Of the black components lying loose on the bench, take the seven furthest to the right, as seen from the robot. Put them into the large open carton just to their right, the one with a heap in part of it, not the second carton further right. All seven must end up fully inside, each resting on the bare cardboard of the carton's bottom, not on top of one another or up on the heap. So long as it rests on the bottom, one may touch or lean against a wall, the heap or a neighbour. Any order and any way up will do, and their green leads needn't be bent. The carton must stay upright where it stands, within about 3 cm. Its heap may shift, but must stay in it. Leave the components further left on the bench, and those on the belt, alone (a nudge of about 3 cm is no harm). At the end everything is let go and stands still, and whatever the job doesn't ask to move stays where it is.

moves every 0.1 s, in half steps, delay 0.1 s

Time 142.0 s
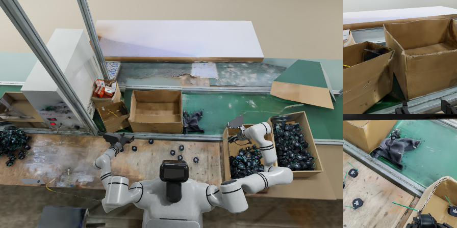C557 R595775380489595530586494550023e617719310 L426802401524560576595502468066e430762291

R572518516504526498490
R567524515504524498490
R565530515504524500490
R561536515504522500490
R559540515504522500490
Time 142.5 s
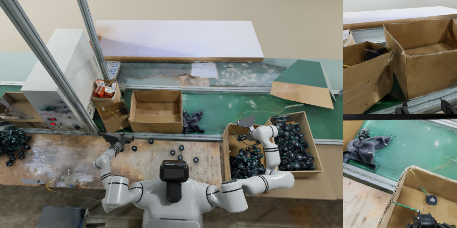C557 R612780383498594534595491530023e618721306 L426802401524560576595502468066e430762291

R553544514502522500490
R553546514502522500490
R549550516504520500490
R547552516504518498490
R543554514502516498490
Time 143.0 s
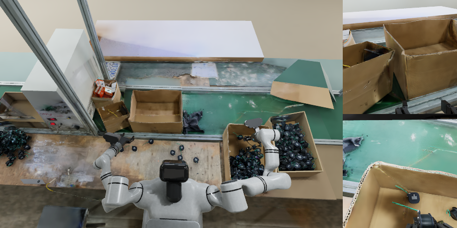C557 R626791387505593537599490511023e616725306 L426802401524560576595502468066e430762291

R542554519502516500490
R536556521502514500490
R534558521502512500490
R522556524502508500490
R514550521
